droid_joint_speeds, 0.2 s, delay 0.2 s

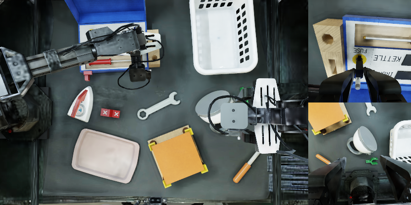R joints 1 -28 19 0 83 2, -6 -206 279, 0 25 -97, 100 1 0, 64. L joints 24 24 0 16 62 99, 237 60 75, 26 2 -97, -11 99 -1, 13. Camera 0 -2 857, 4 1 -100, 0 -100 -1

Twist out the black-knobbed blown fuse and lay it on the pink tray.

[0.00, 0.00, 0.00, 0.00, 0.00, 0.00, 0.00, -0.01, -0.12, -0.14, -0.03, 0.25, 0.05, 1.00]
